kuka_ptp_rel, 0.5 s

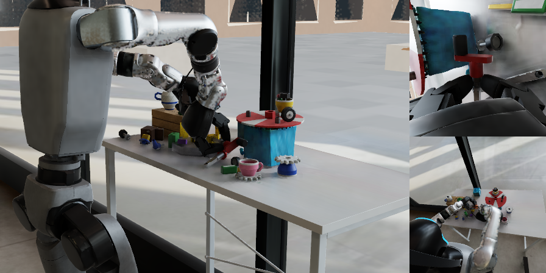R joints -92 -23 129 30 -91 -21 -45, 347 -86 43, 72 -25 -65, -63 14 -76, 8, tips -24 72 122, -22 85 115, -53 38 50. L joints -57 27 -55 27 -21 32 -1, 363 5 91, -26 -75 -61, 96 -25 -11, 19, tips 21 70 120, 22 94 123, 50 39 48. Camera -589 -1060 372, 65 72 -22, 74 -67 1

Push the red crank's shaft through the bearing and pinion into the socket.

R: GRIP(0.0)
L: PTP_REL {A1 -3.40, A2 -1.91, A3 -4.96, A4 -3.70, A5 3.94, A6 10.33, A7 3.59}
L: GRIP(0.0)
